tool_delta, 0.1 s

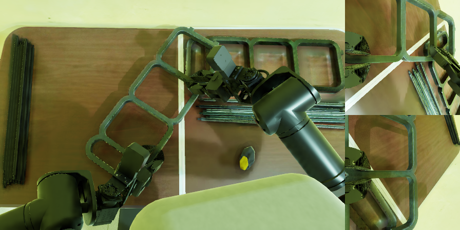R 56 793 350, -59 71 39, 56 0 83, 16. L -46 792 130, 40 71 58, 83 -1 -56, 16. Camera 846, 0 96 29, 100 0 0

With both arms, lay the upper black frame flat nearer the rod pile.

R507493509503500497484 L494496497503500497484
